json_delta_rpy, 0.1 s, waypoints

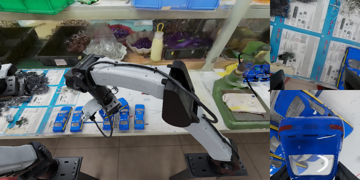R 212 89 86, 17 -14 -98, 80 60 5, 51. L 227 446 159, 33 8 -94, 26 -97 0, 73. Camera -79 0 549, 64 -2 -77, -3 -100 0

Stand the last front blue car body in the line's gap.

{"right": {"position": {"x": -10.8, "y": 85.9, "z": -6.5}, "rotation": {"roll": -1.2, "pitch": -3.5, "yaw": 43.2}, "grip": 0.11}, "left": {"position": {"x": 0.1, "y": -0.2, "z": 0.0}, "rotation": {"roll": 0.4, "pitch": 0.6, "yaw": 0.5}, "grip": 0.75}}
